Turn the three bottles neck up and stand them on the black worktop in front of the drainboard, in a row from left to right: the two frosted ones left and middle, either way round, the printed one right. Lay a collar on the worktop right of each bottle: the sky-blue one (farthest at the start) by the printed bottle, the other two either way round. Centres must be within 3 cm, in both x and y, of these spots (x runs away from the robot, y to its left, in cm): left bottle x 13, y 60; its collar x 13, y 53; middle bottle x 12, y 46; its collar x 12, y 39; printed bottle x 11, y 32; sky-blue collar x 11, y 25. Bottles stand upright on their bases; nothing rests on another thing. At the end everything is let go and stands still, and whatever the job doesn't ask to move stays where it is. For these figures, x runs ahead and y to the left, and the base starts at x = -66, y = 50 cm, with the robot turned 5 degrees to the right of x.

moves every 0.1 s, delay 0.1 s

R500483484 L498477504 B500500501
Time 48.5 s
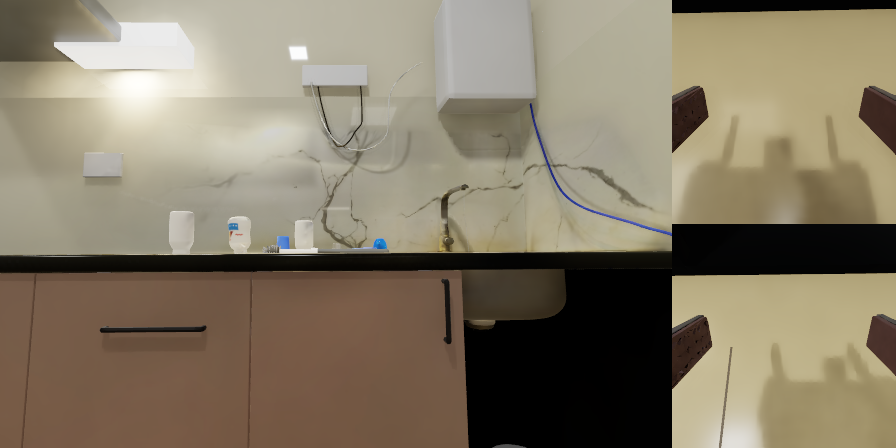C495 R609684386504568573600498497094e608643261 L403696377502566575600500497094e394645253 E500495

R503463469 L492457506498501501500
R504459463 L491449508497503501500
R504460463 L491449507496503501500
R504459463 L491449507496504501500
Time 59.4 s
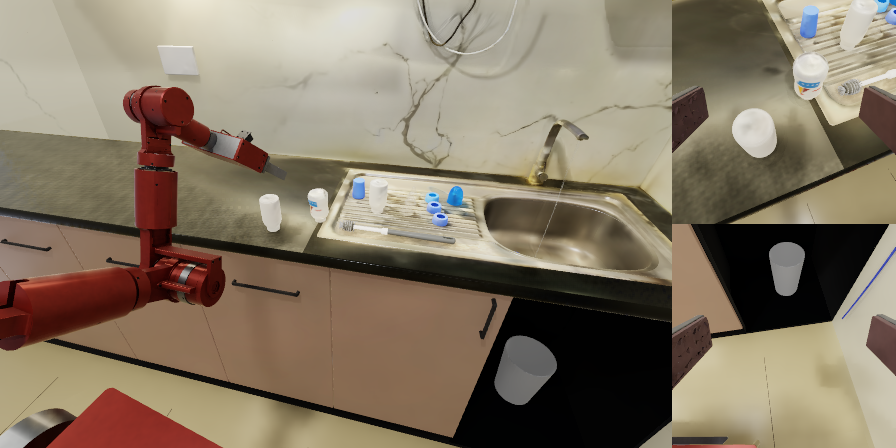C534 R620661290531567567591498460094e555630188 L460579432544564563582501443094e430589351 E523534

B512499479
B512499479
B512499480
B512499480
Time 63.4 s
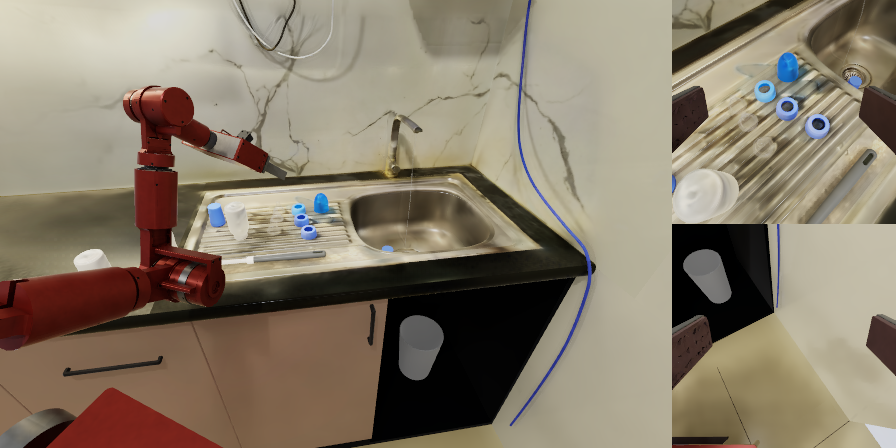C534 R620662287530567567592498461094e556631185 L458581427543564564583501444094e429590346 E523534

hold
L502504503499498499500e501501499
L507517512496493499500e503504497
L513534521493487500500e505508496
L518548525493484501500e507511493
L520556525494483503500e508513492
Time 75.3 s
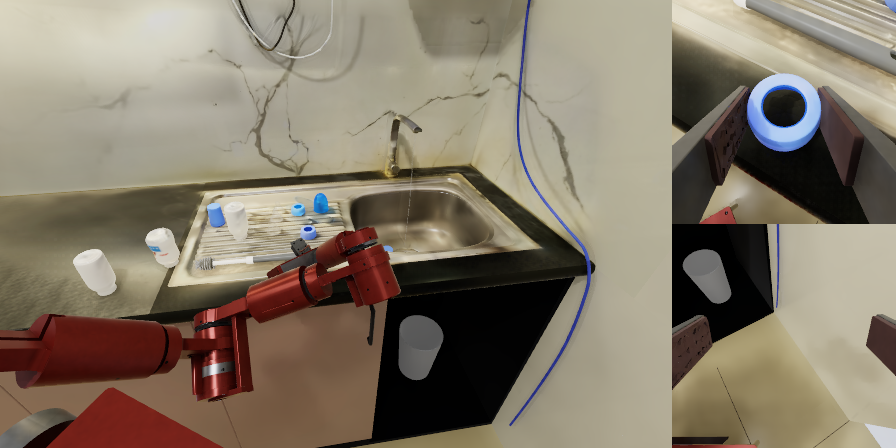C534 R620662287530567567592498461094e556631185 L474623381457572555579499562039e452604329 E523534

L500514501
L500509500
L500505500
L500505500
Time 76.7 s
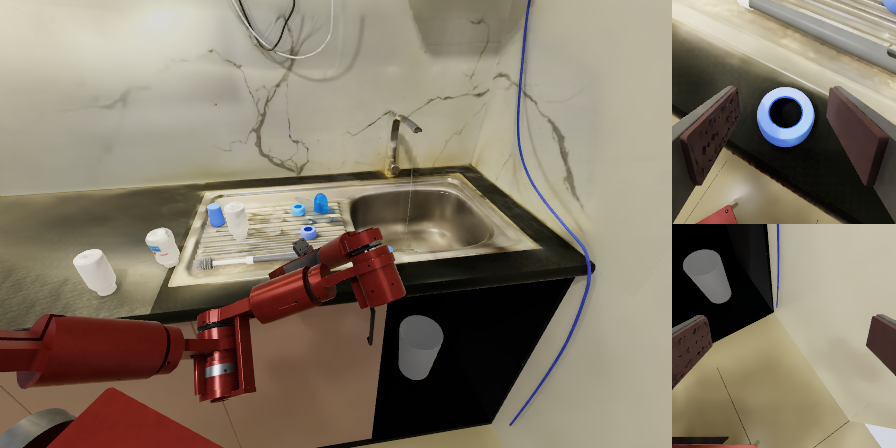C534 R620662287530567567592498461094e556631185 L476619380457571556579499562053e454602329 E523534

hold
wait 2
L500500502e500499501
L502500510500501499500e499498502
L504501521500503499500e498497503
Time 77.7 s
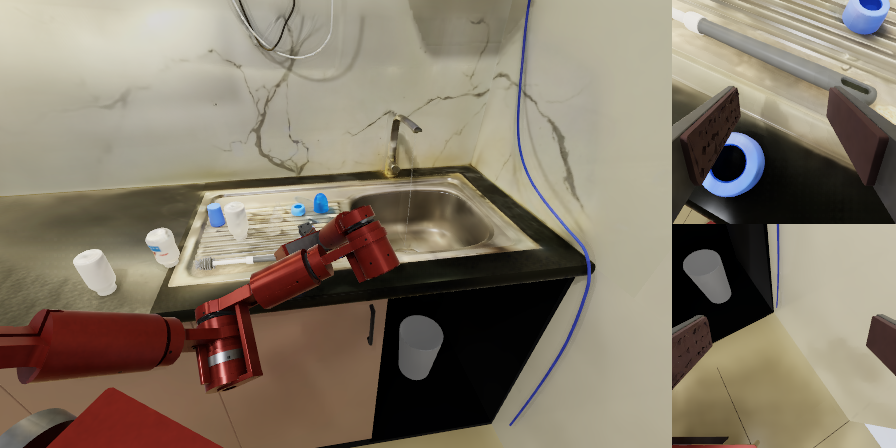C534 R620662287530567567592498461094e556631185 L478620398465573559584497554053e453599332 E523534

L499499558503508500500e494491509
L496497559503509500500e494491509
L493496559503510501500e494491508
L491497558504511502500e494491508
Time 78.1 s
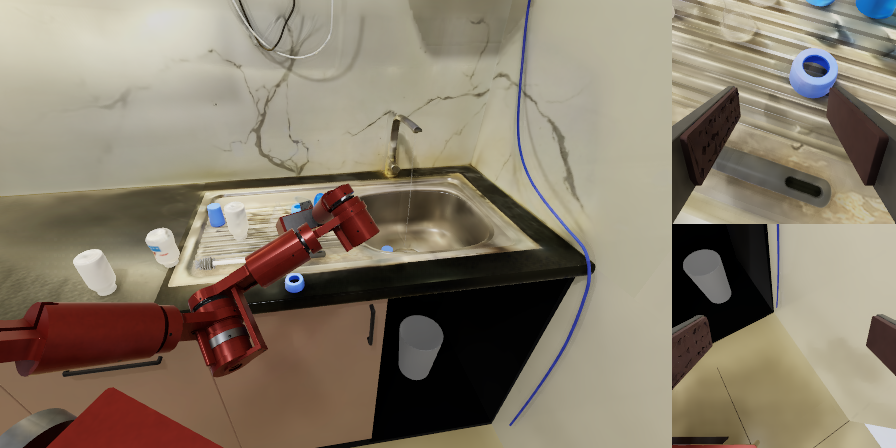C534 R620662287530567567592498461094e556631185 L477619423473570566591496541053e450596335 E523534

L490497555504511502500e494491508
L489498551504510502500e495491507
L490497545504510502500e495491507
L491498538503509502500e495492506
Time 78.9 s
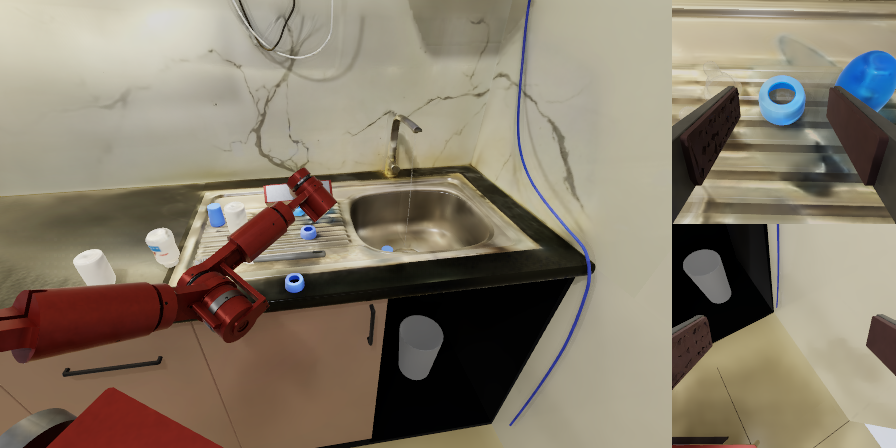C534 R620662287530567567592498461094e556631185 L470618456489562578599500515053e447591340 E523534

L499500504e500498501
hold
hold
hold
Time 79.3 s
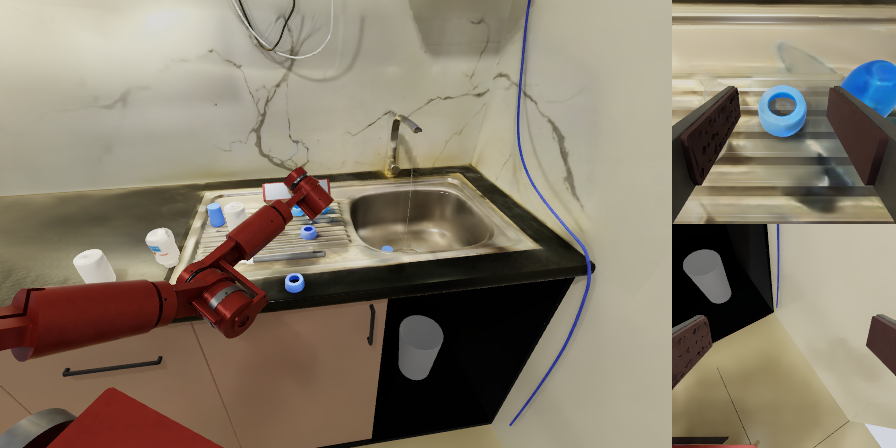C534 R620662287530567567592498461094e556631185 L470618457489561578599500515053e446590340 E523534

hold
L499504503
L498509506
L498512507
L498507504
L498507504
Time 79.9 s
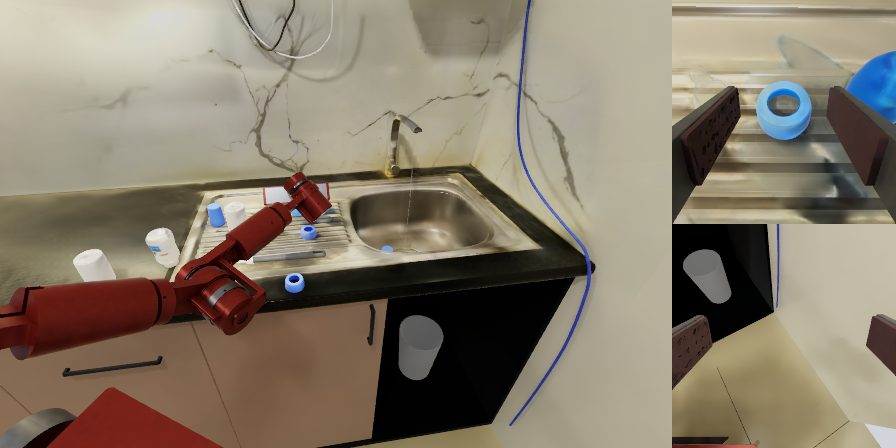C534 R620662287530567567592498461094e556631185 L469623459489562578599500515053e446589341 E523534

L499511505
L499512506
L499511506e495494505
L499509506e495495505
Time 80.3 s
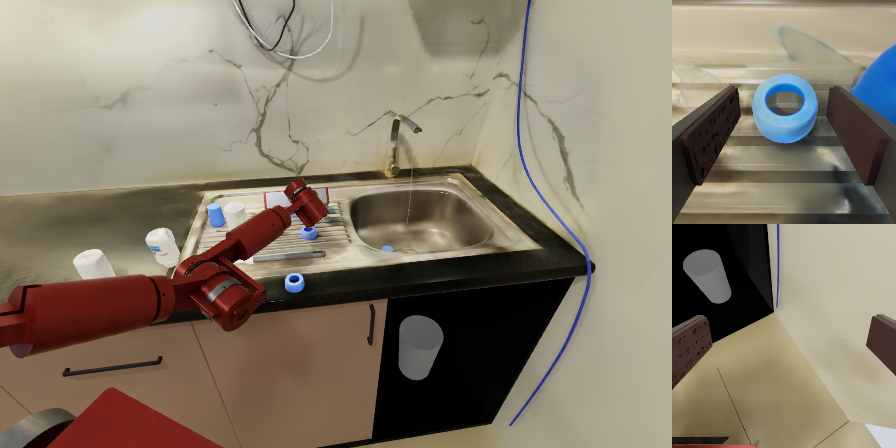C534 R620662287530567567592498461094e556631185 L469627461489561578599499515053e445587342 E523534

L499505503500500501470
L500500501500500500470
L500499500500500500481
L500500500500500500481
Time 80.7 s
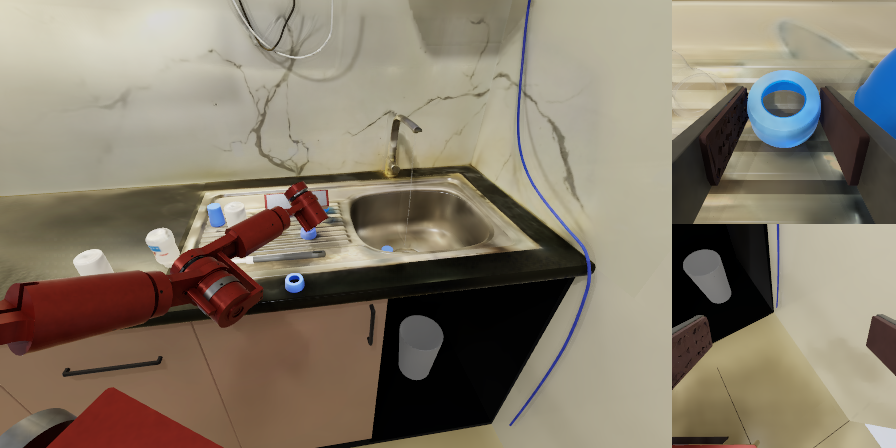C534 R620662287530567567592498461094e556631185 L468629462489561578599500515042e445585343 E523534

L500500500500500500481
L500481500
L500463500
L501449500
L500445500
L500465501
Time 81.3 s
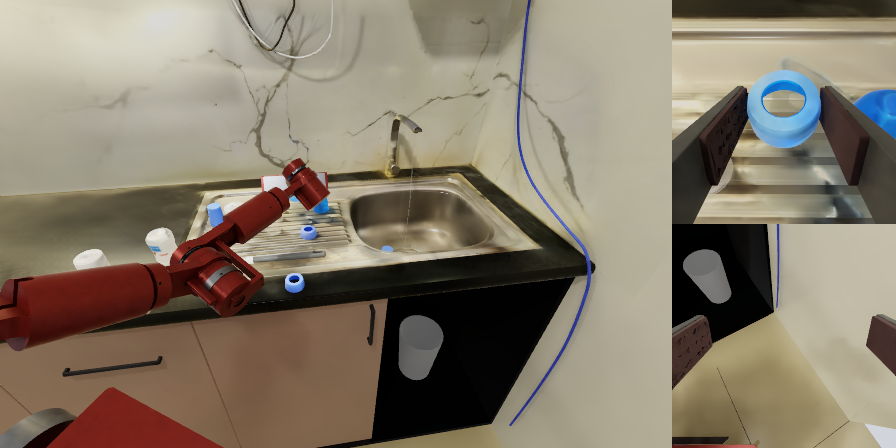C534 R620662287530567567592498461094e556631185 L468610462488561578599501515042e445581344 E523534

L501490500
hold
hold
hold
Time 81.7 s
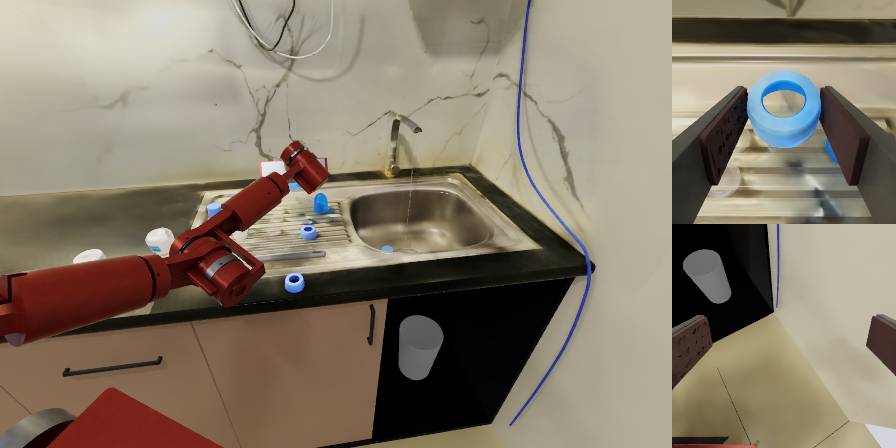C534 R620662287530567567592498461094e556631185 L468607462488561578599500515042e446579345 E523534

hold
L502499497e500504499
L510499490501500501490e501510497
L521499479502500503490e503517494
L533502465503501504490e505523490
L544505451503502503490e506528487
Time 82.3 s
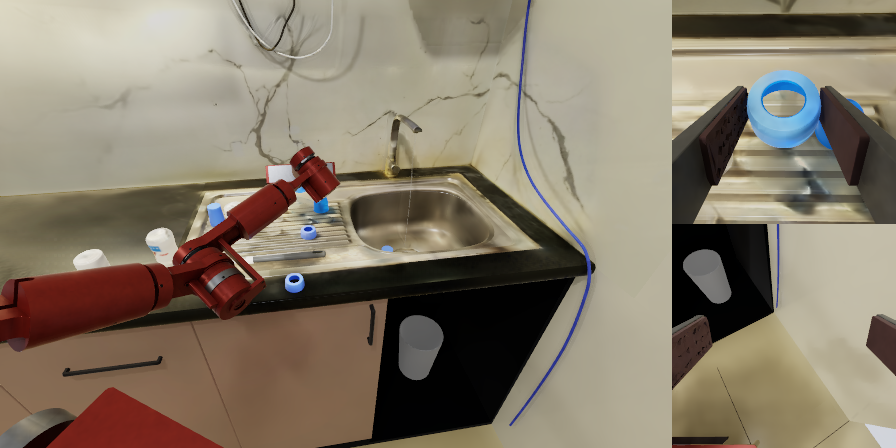C534 R620662287530567567592498461094e556631185 L476606454486558580599503515042e447584342 E523534

L552511437502503502490e507529484
L556516424501505501490e508530481
L554521414499507499490e507531479
L548524410498508498490e506529479
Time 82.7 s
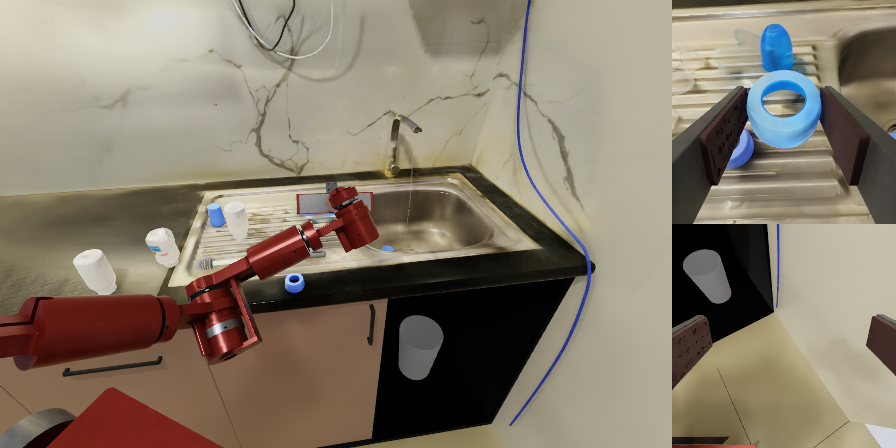C534 R620662287530567567592498461094e556631185 L499612422492557582600503508042e450596335 E523534

L538524413497508498490e505525479
L527521422496507498490e505521481
L517516440497505498490e504515485
L509509464498503499490e502508491
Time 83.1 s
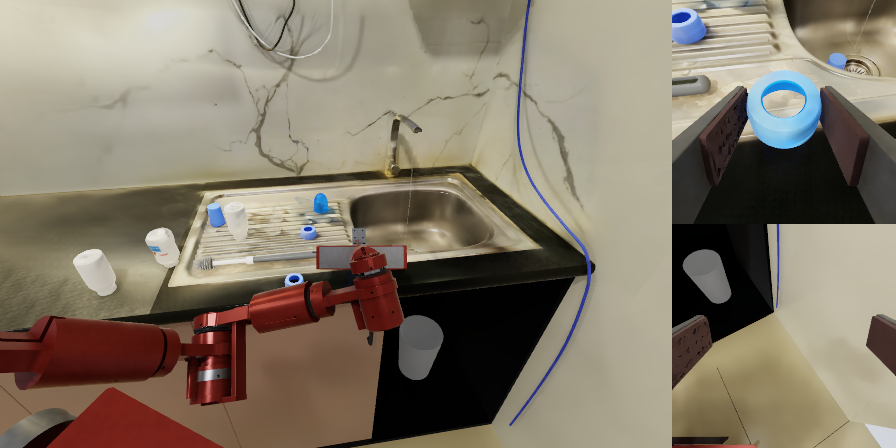C534 R620662287530567567592498461094e556631185 L512621390502561580600499498042e452605328 E523534

L503504486e501503496
L501500498
L500499500
hold
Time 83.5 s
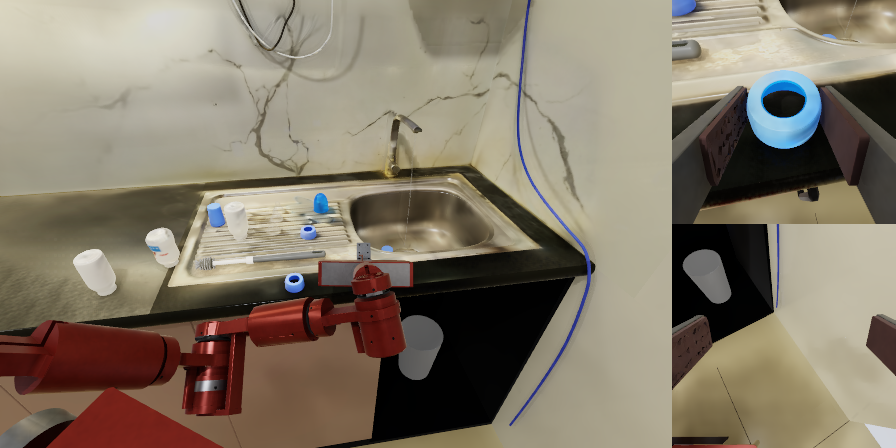C534 R620662287530567567592498461094e556631185 L513622387503561579600500497042e452607326 E523534

hold
L500505501
L500511502
L500514501
L499511501e499510490
L499507500e501509489
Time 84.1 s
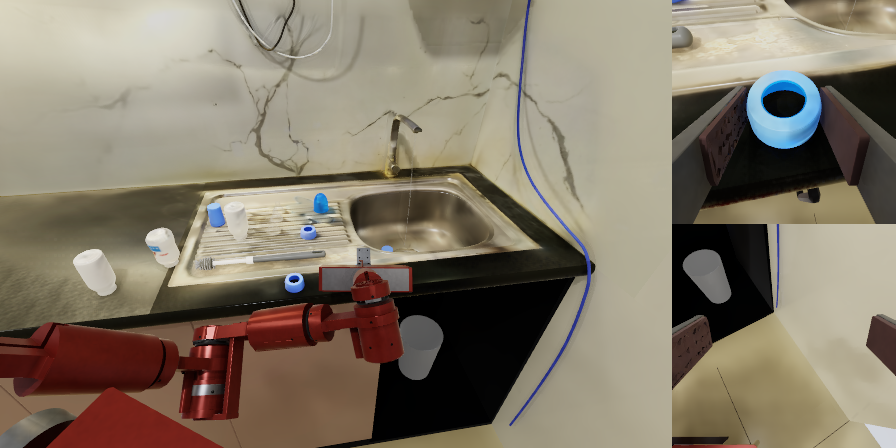C534 R620662287530567567592498461094e556631185 L513626387503561579600499497042e451609325 E523534

L500503499500500500514
L500500500500500500512
L501499500500500500505
hold
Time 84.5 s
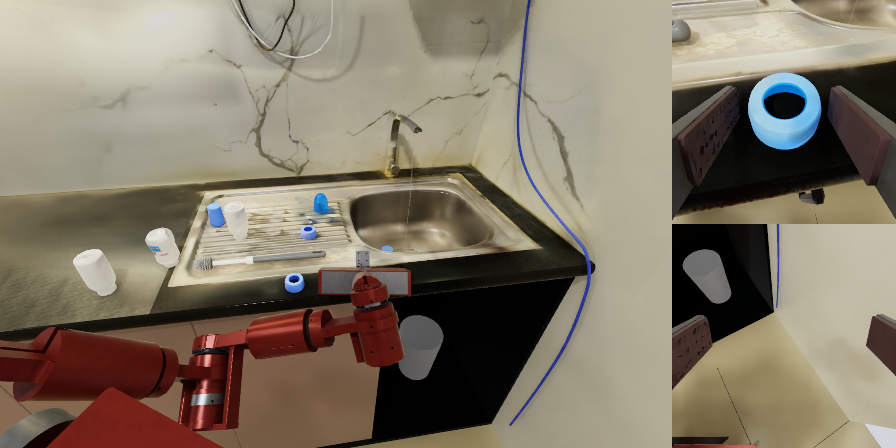C534 R620662287530567567592498461094e556631185 L513627387503561579600499497054e451611323 E523534

hold
hold
L500483495
L500465490
L500451486500500500511
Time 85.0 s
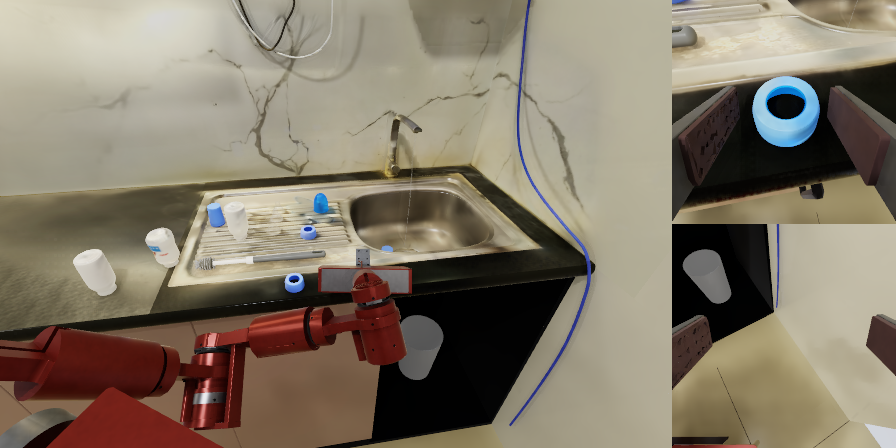C534 R620662287530567567592498461094e556631185 L512621385502561579600500497054e454608324 E523534

L500446484500500500511
L501467490
L501491497
hold
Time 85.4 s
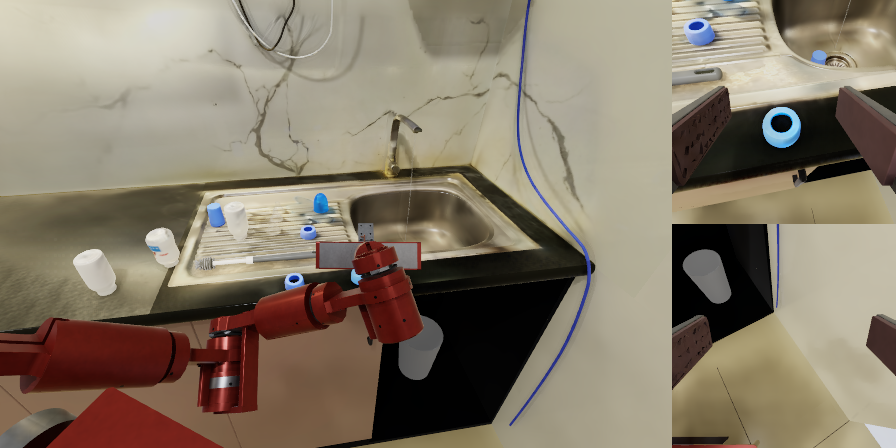C534 R620662287530567567592498461094e556631185 L513606381503561579600499497065e458602325 E523534

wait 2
L494504515500498500500e495500505
L476513551500492501500e481499516
L450522587500486502500e467496526
L428524603500484500500e459494530
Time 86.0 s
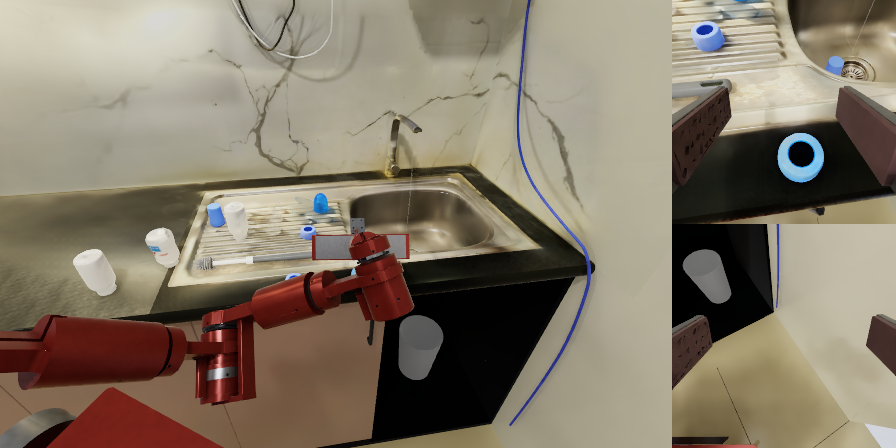C534 R620662287530567567592498461094e556631185 L502613401493561579600501508065e452601330 E523534

L423520593500485499500e460493526
L443511560501489499500e474493517
L477503523501496499500e489497507
L496500504
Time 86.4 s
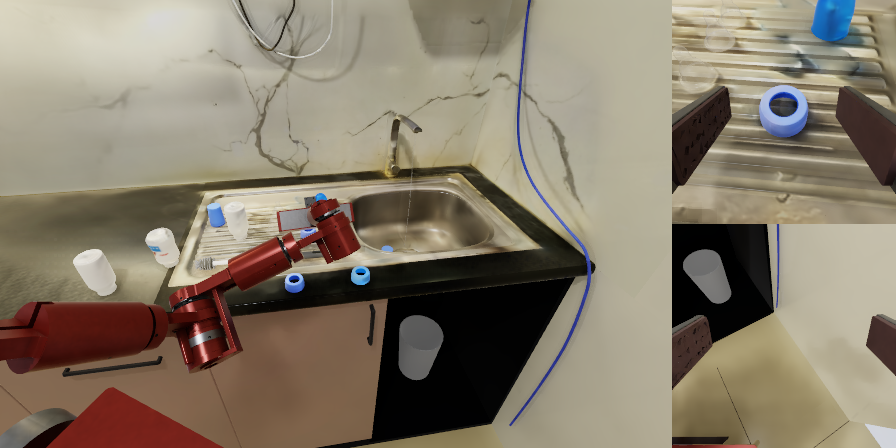C534 R620662287530567567592498461094e556631185 L479619428482561577597500523065e441600338 E523534

hold
hold
hold
L500505503
L500510505
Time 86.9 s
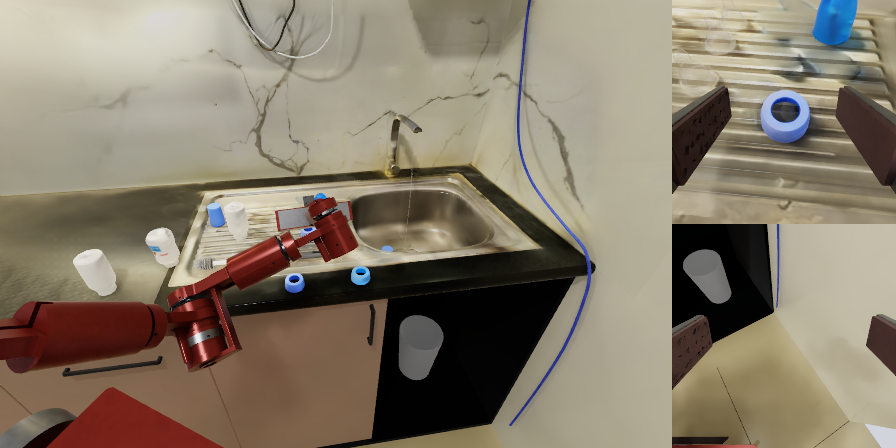C534 R620662287530567567592498461094e556631185 L480619428483561578597499522065e440600338 E523534

L499512505
L499512506
L498512506
L498512506
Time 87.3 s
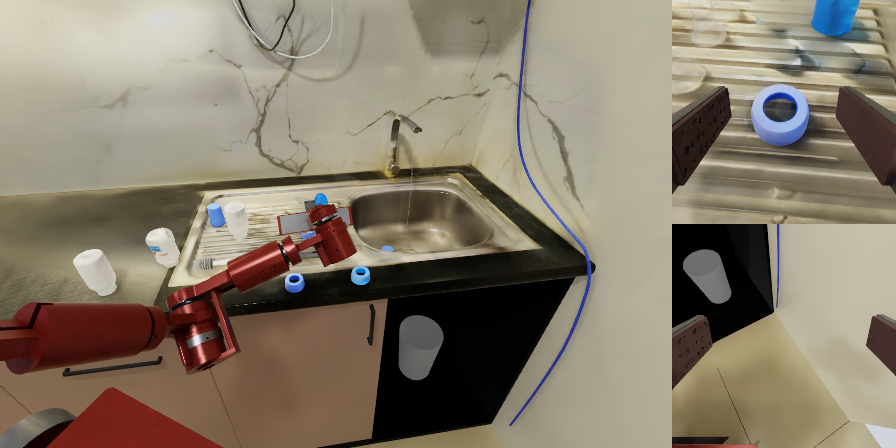C534 R620662287530567567592498461094e556631185 L480624430483561577597499522065e439601338 E523534

L498513506
L499511505
L499505503500499500460
L500501501500499500460
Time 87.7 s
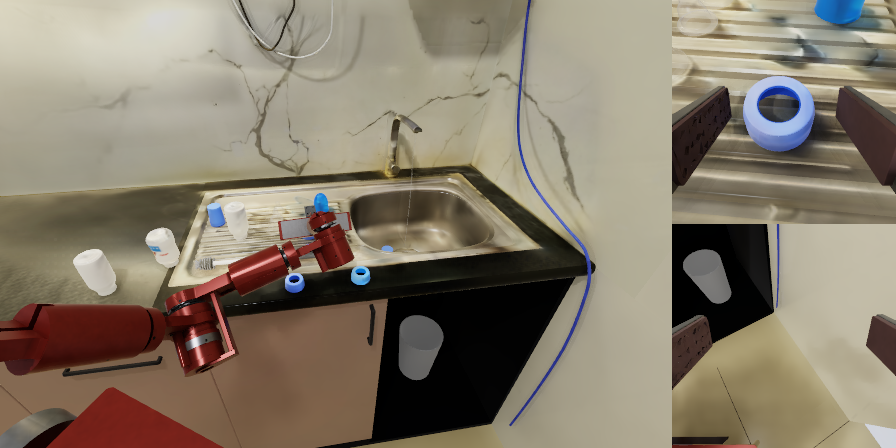C534 R620662287530567567592498461094e556631185 L479629432482561577597500523049e439601338 E523534

L500499500500500500474
L500499500500500500483
L500500500500500500483
L500500500500500500483
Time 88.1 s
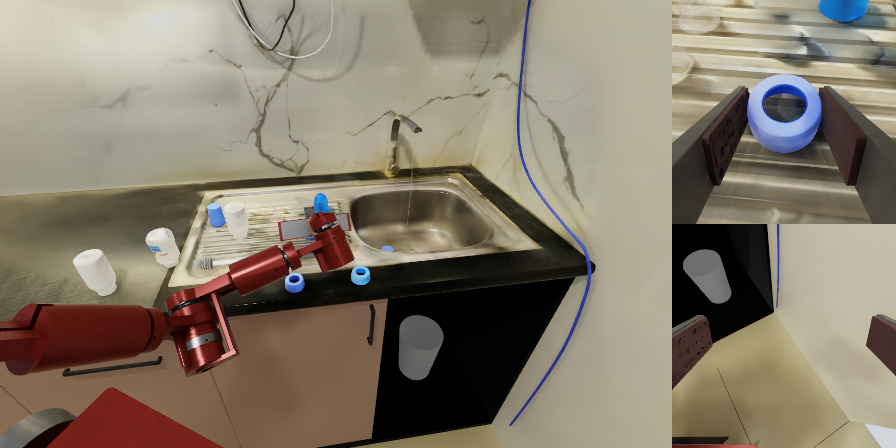C534 R620662287530567567592498461094e556631185 L479629432482561577597500523041e440600338 E523534

L500481500
L500463500
L500449501
L500444500
L501465500
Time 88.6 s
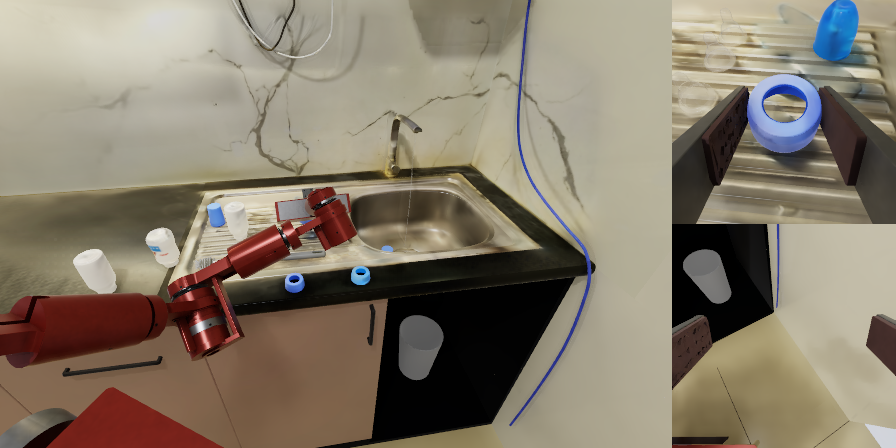C534 R620662287530567567592498461094e556631185 L478610432481561577597500523041e441595341 E523534

L501490500
hold
hold
hold
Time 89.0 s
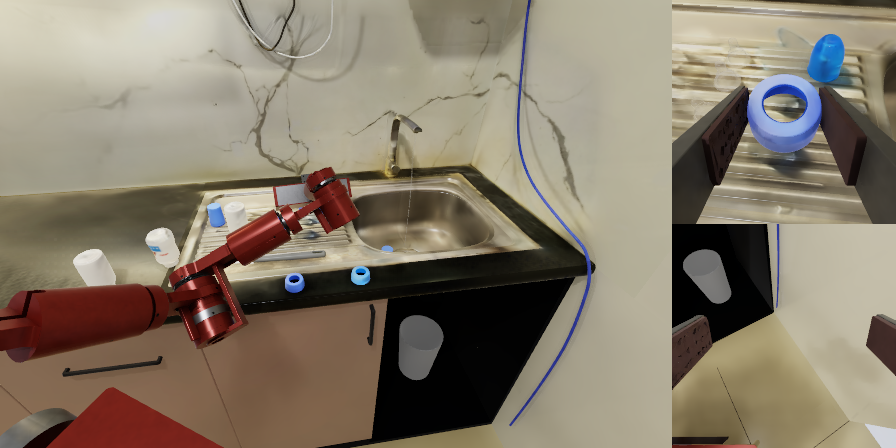C534 R620662287530567567592498461094e556631185 L479607433482561577597499523041e442593341 E523534

L499501497e500503499
L494503488501499502490e500512494
L487505476503497505490e499523487
L478508464504494505490e499533480
L469510453504492504490e497540473
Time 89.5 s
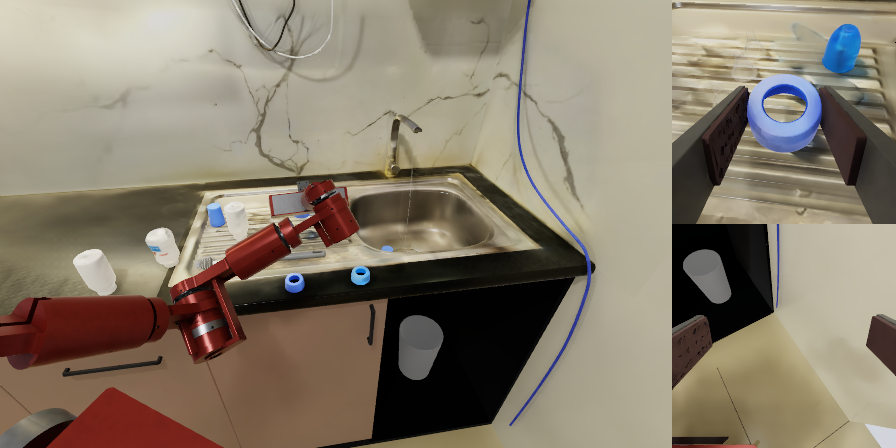C534 R620662287530567567592498461094e556631185 L473609423475557578596503528041e441601336 E523534

L460512444502489502490e496542468
L453515437501486499490e495541464
L448518433500484497490e493538462
L447521433498483496490e493533463
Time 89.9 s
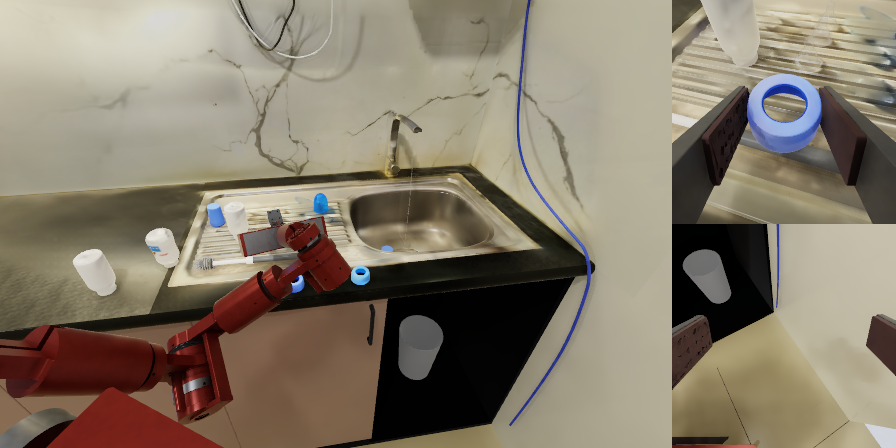C534 R620662287530567567592498461094e556631185 L453615397460555573588502547041e440617323 E523534

L452521439496484495490e494526467
L463518451496488495490e495519473
L478511470498493497490e496511483
L492505488499497499490e498504494
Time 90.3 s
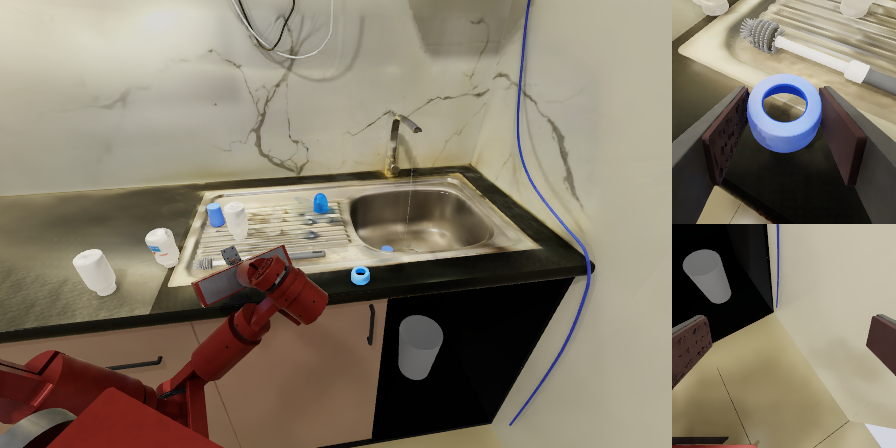C534 R620662287530567567592498461094e556631185 L437622377451561562578499562041e438626312 E523534

L499501497
hold
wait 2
L500505501
L500511501
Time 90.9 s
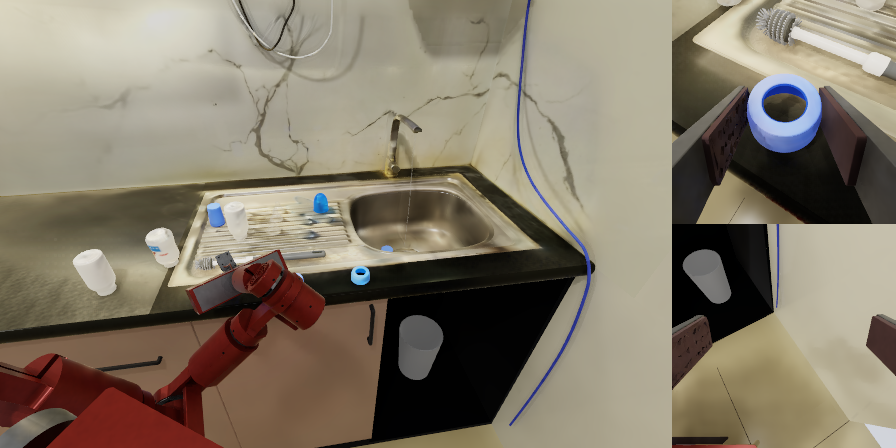C534 R620662287530567567592498461094e556631185 L437623376452561562578499562041e437627310 E523534

L499513500
L499510500
L500507500
L500503500500500500514
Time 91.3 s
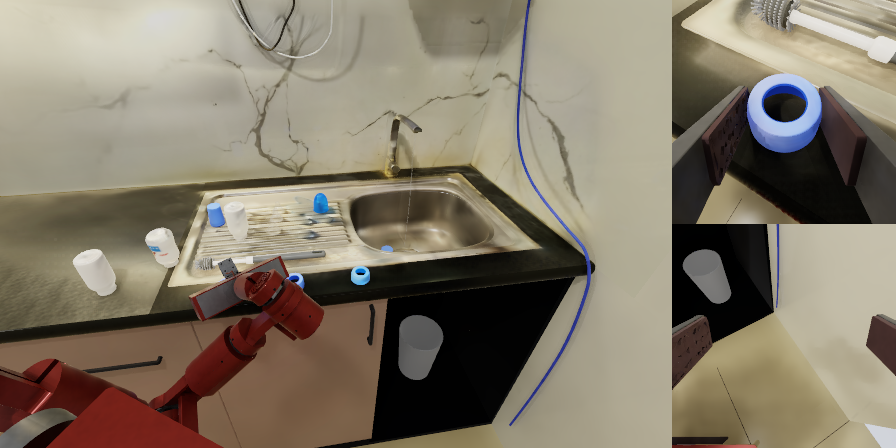C534 R620662287530567567592498461094e556631185 L438627376452562562578499562041e435629308 E523534

L500501500500500500514e497499503
L500500500500500500506
hold
hold
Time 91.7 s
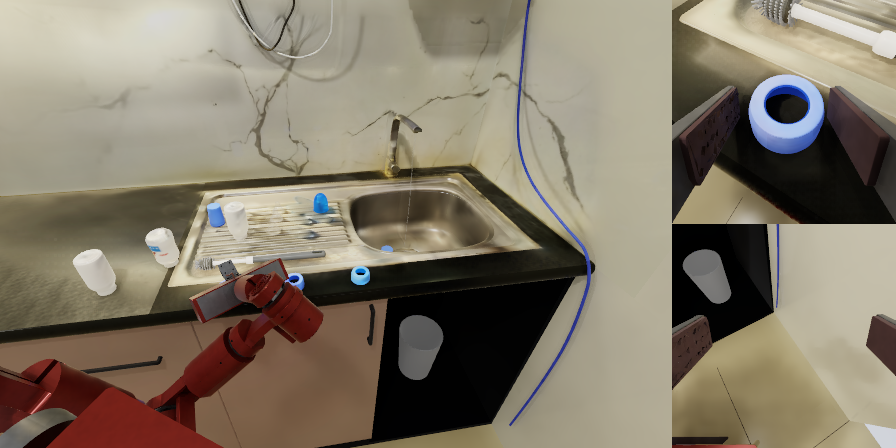C534 R620662287530567567592498461094e556631185 L437628376452562562578499562054e435628309 E523534

hold
L503482496
L506465492
L510452490500500500540
L511446488500500500540
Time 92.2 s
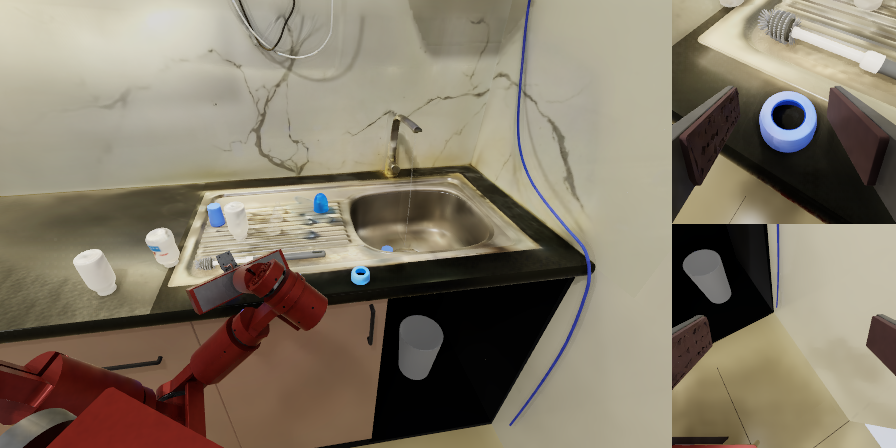C534 R620662287530567567592498461094e556631185 L439616373451562561578501562069e440623314 E523534

L507467493501500499524
L502490499e508495501
Le503501496
hold
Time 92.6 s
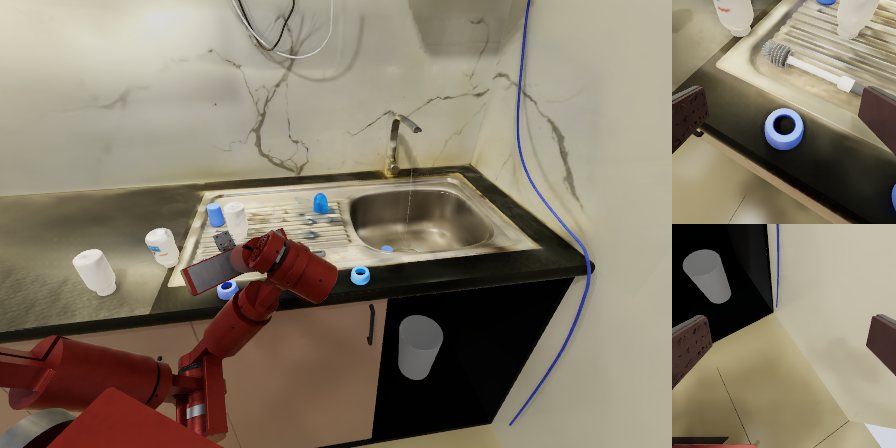C534 R620662287530567567592498461094e556631185 L441607372452561562579499562093e446617319 E523534

hold
hold
L492501505502497502500e494503499
L471504518508490508500e477512499
L446506531515484514500e458520497
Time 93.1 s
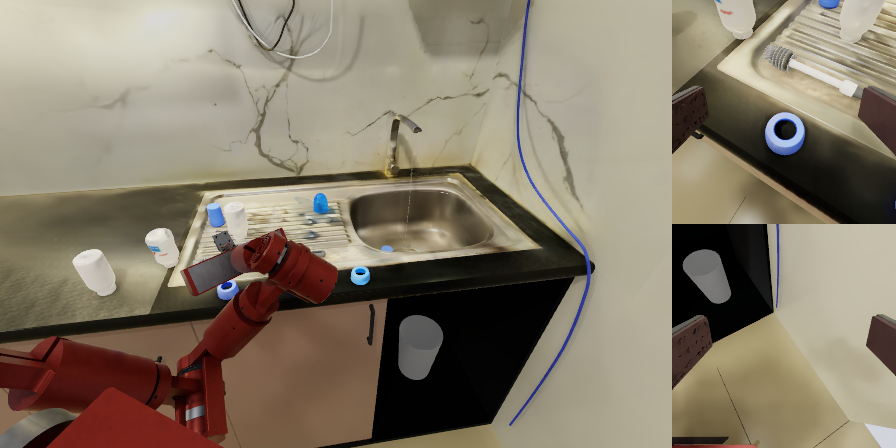C534 R620662287530567567592498461094e556631185 L436608375445556562574499567093e440620319 E523534

L432505537519484520500e445523494
L432502536519487522500e442519492
L442499530515492520500e450513492
L464498518509497514500e467507494
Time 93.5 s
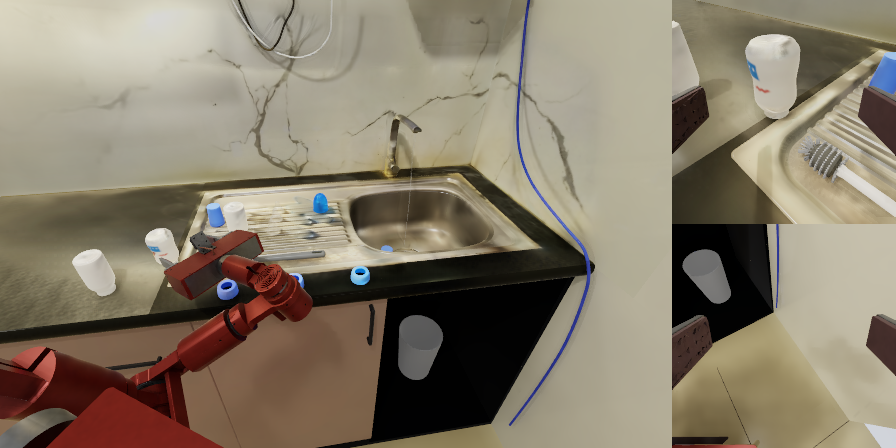C534 R620662287530567567592498461094e556631185 L409609390422520559560499580093e422627317 E523534

L486499507503499506500e486502497
L498500501
hold
hold
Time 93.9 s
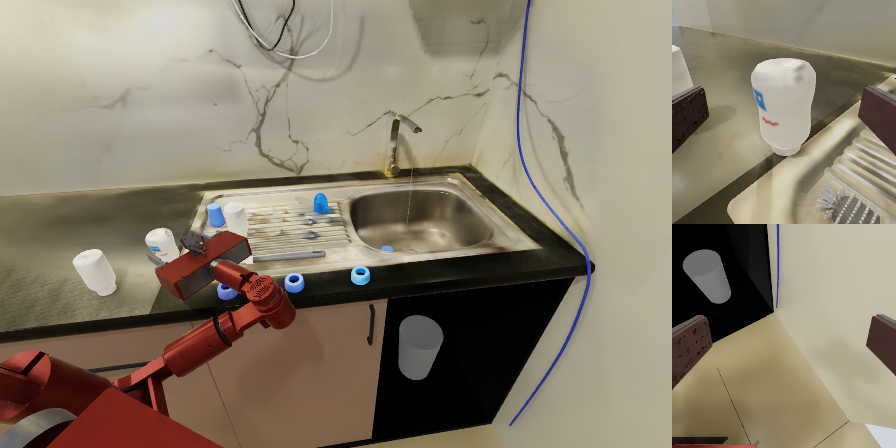C534 R620662287530567567592498461094e556631185 L406609391421514559560499580093e416628315 E523534

hold
L495502504500500500484
L491505507500500500484
L490506507500500500494
L490505507
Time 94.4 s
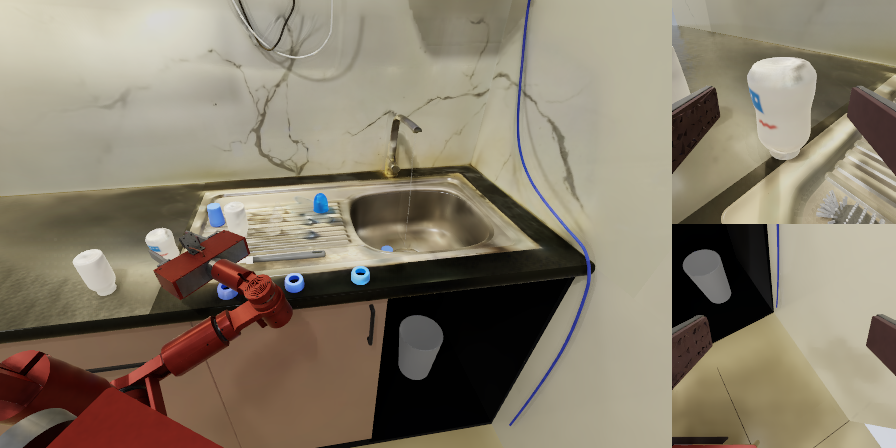C534 R620662287530567567592498461094e556631185 L403610394421514559560499580079e414628315 E523534

L491504506
L491505506
L491506507
L490506508
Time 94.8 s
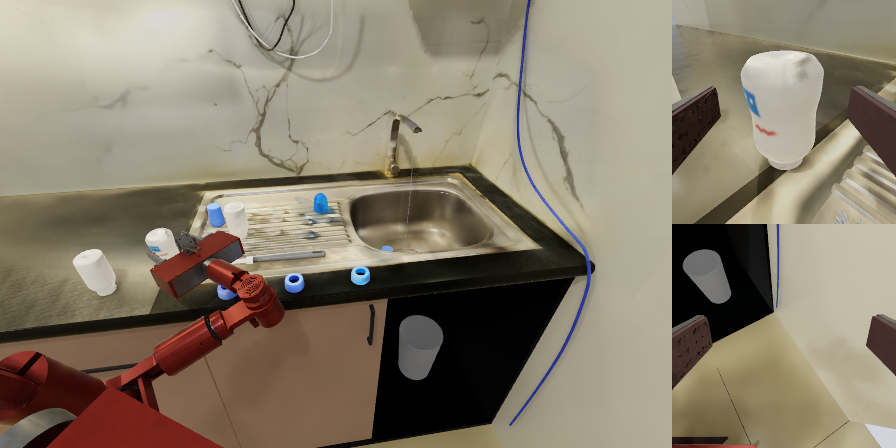C534 R620662287530567567592498461094e556631185 L399613397421514559560499580079e411628315 E523534

L490506507
L490506506
L490506507
L490506508
